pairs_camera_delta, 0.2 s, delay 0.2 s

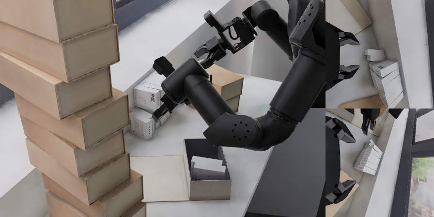R 113 -163 1545, -79 53 30, -1 -50 86, 107. L 0 19 1419, -42 52 74, 66 -39 65, 65. Camera 850, 0 -86 -50

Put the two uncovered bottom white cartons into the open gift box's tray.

L: position x=-29 y=+2 z=+35 rotation rx=-0.2 ry=+0.5 rz=+0.3 grip=+1
